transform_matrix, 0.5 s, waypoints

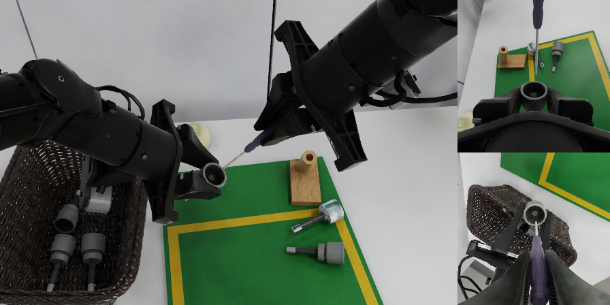R 343 -100 268, 28 49 -82, -86 -24 -44, 10. L 382 -34 162, 17 -67 -72, -96 5 -28, 33. Camera 5 -9 583, 70 -10 -71, -14 -99 0
right matrix: 0.420 -0.862 0.284 0.343 -0.835 -0.245 0.493 -0.100 -0.355 -0.444 -0.822 0.268; gripper: 0.010
left matrix: -0.227 -0.958 0.173 0.382 -0.738 0.053 -0.673 -0.034 0.636 -0.281 -0.719 0.162; gripper: 0.033

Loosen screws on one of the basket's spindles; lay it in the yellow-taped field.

right matrix: 0.419 -0.859 0.292 0.352 -0.834 -0.238 0.498 -0.094 -0.358 -0.453 -0.817 0.251; gripper: 0.000
left gripper: 0.000
